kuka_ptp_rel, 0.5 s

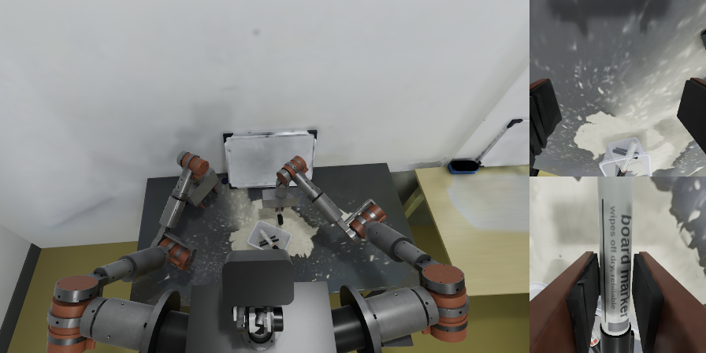R joints -44 92 60 -72 19 106 40, 484 -84 108, 11 1 -99, 5 -100 -1, 19. L joints -126 -103 103 -87 -7 119 -87, 520 212 142, 1 -14 -99, 79 -61 9, 72. Camera -132 -4 1270, 56 -2 -83, -3 -100 0

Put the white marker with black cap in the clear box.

R: PTP_REL {A1 0.79, A2 2.53, A3 -14.63, A4 -5.02, A5 13.17, A6 4.68, A7 -11.69}
R: GRIP(6.3)
